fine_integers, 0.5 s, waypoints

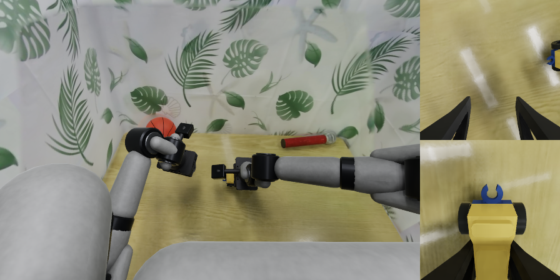R 471 -51 52, 37 10 -93, 93 -2 37, 30. L 458 127 141, 40 -24 -88, -32 -94 11, 46. Base. Camera 63 59 665, 70 -1 -72, 0 -100 1
47124,-5073,5246,20523,20593,4987,3024,45773,12657,14071,28511,-4380,6619,4594,0,0,0

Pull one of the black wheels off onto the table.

43436,-14740,7130,14872,19973,10301,923,44334,-3542,13937,25902,-8748,4725,4679,0,0,7
